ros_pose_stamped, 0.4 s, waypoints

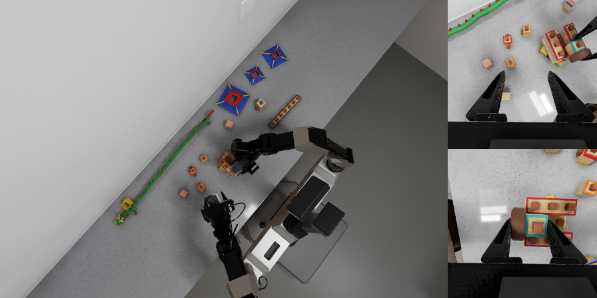R 324 15 121, 4 52 -86, 100 -9 0, 51. L 317 180 213, 62 -33 -71, -47 -88 0, 66. Camera 294 142 1303, 11 -12 -99, -75 -67 0
right_pose: {position: {x: 0.3240, y: 0.0147, z: 0.1205}, orientation: {x: -0.710, y: -0.650, z: -0.197, w: 0.183}}
right_gripper: {position: 0.0514}
left_pose: {position: {x: 0.3175, y: 0.1804, z: 0.2125}, orientation: {x: 0.896, y: -0.225, z: 0.371, w: 0.092}}
left_gripper: {position: 0.0656}

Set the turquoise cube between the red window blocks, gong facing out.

right_pose: {position: {x: 0.3225, y: 0.0134, z: 0.1125}, orientation: {x: -0.713, y: -0.649, z: -0.195, w: 0.182}}
right_gripper: {position: 0.0104}
left_pose: {position: {x: 0.3184, y: 0.1801, z: 0.2122}, orientation: {x: 0.896, y: -0.224, z: 0.372, w: 0.092}}
